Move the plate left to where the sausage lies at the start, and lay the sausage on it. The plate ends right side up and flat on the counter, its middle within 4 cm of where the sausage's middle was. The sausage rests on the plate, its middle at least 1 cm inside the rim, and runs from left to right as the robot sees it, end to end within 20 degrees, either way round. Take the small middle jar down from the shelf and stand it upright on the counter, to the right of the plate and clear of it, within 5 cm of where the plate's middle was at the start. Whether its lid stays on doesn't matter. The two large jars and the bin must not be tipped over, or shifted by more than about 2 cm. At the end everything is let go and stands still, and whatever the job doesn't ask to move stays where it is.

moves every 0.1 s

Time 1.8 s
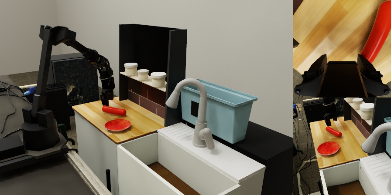C519 R458600523507599508521491597056

R503494492499505502500
R505484486499508503500
R510484479499512503500
R511486478500512502500
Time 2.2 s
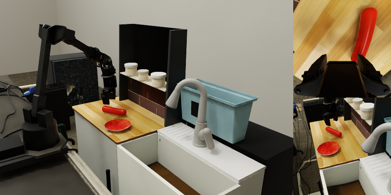C519 R461597517504600503532496595056

R508490480500509502500
R505493490501505501500
R504494493501504501500
R503496491500505502500
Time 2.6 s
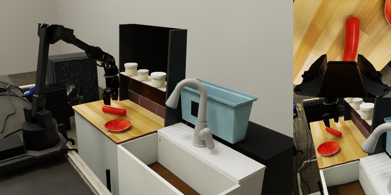C519 R463596512502600501539498592056

R504496491500505501500
R504496493501504500500
R503496494501503500500
R502496495501503501500
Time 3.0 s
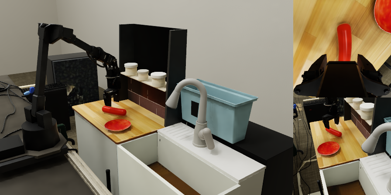C519 R464596508500600500545500589056

R502495495501503501500
R503496495501503500500
R501496497
R500496500
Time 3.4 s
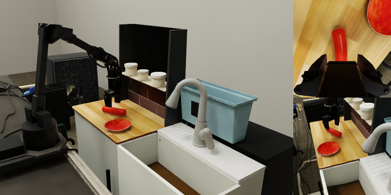C519 R465596505498600499548502587056

R500496502
R499496502
R500496502
R500496502
R500497502
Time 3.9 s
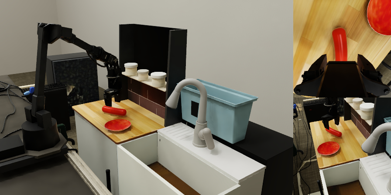C519 R465595505499600499548501587056

R499499502
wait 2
R501514501501498500500
R501527501501496500500
R500522500
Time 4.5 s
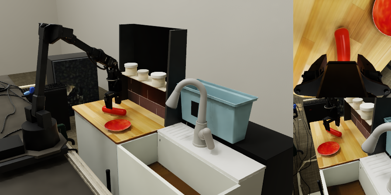C519 R466598506500600502548498588056

R499520498498499501489
R500519499499500500489
R500515499499500500460
R500508499499499501460
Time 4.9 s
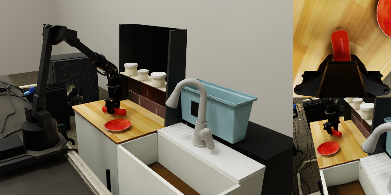C519 R465604506499600501548499588033

R500503500500499500468
R500503500500500500474
R500503500500500500474
R501503500500500500475
R503492500500499499490
R504482499
R504480498
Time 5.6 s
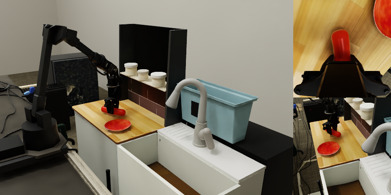C519 R465603505498600499547502588027

R503481497
R504486499
R503492500
R502495500
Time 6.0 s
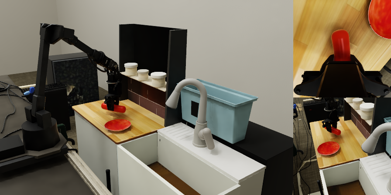C519 R465600504498600499547502588027

R502496500
R502497501
R501498501
hold
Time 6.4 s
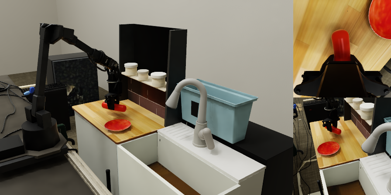C519 R466599504498600500547501588027

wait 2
R499498493500506501490
R498496485499511502490
R502496477500515501490
R506498472501518500490
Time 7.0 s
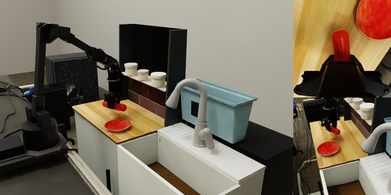C519 R467597499499600500557501582027

R507500468501520500490
R508500467501520500490
R507500466501520500490
R507500468501520500490
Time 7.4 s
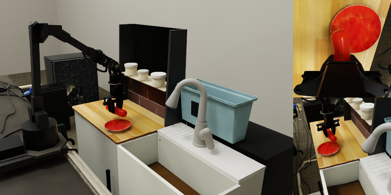C519 R469596488499600500574500567027

R504501480501513500490
R504502483501511500490
R503503483501512500490
R503503482501513500490
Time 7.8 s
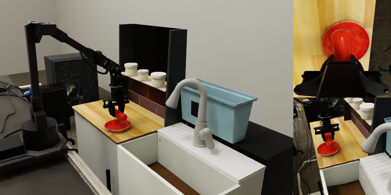C519 R471597479500600501585500552027

R502503487501509500490
R501506493500506501490
R500509495500504501490
R499510496500503501490
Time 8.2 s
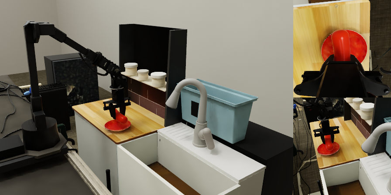C519 R473597476501600501588498547027

R499510496500503501490
R499510496500503501490
R498511496500503502490
R498510496500503502490
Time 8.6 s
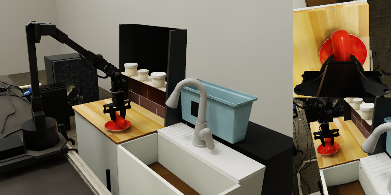C519 R473599474501600501589499545027

R499507497500503501490
R499505499
R498504500
R498504500
R498504500
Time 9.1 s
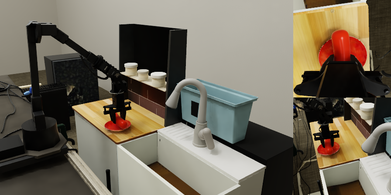C519 R473600474501600501590499544027

R498504500
R498503500
R499502500
hold
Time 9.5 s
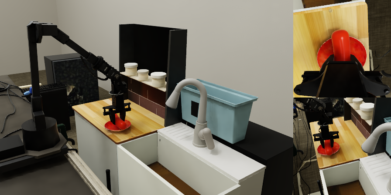C519 R472601474500600501590499543027

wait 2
R500500500500500500520
R500500500500500500520
R500500500500500500516
hold
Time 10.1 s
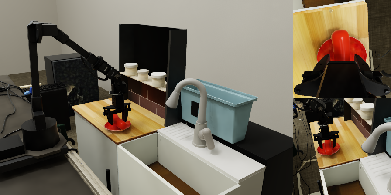C519 R472601474500600501590499543045

hold
hold
hold
R506494491500499499512
R512489481500498498512
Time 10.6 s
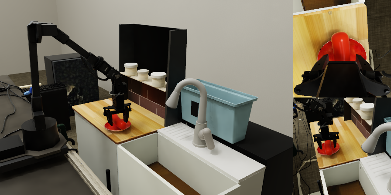C519 R473601472500600501591500542052

R513492475499500499507
R509497475499502500500
R508499480
R507499483499501500500
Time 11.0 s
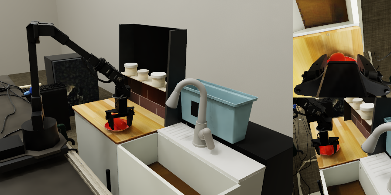C519 R476601463499600501592501540056

R504498490
R502501495
R501505497
R501506497500499500500
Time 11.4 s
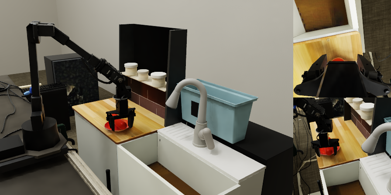C519 R477601462499600501592500538056

R501507497
R501507497
R501507497500500500500
R499506497
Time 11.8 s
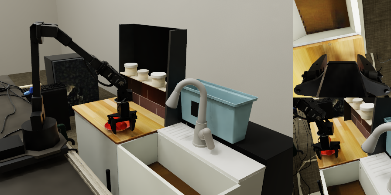C519 R478604461500600501593499538056

R499503498
hold
hold
hold
R498499506
